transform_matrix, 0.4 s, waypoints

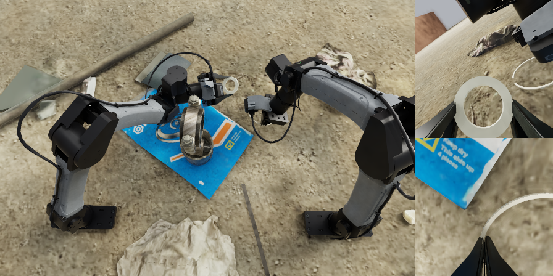R 324 -186 46, -21 24 -95, 98 0 -22, 3. L 425 -53 115, 30 -94 -15, -86 -20 -48, 55. Camera 54 -4 717, 30 2 -95, 2 -100 -2
right matrix: 0.053 0.977 -0.208 0.324 0.971 -0.002 0.238 -0.186 0.232 -0.215 -0.949 0.046; gripper: 0.003
left matrix: -0.418 -0.856 0.303 0.425 -0.275 -0.199 -0.941 -0.053 0.866 -0.476 -0.152 0.115; gripper: 0.055

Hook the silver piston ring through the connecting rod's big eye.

right matrix: -0.122 0.954 -0.272 0.342 0.809 0.255 0.529 -0.167 0.574 -0.156 -0.804 0.107; gripper: 0.000
left matrix: -0.421 -0.859 0.289 0.426 -0.256 -0.193 -0.947 -0.055 0.870 -0.473 -0.139 0.119; gripper: 0.014
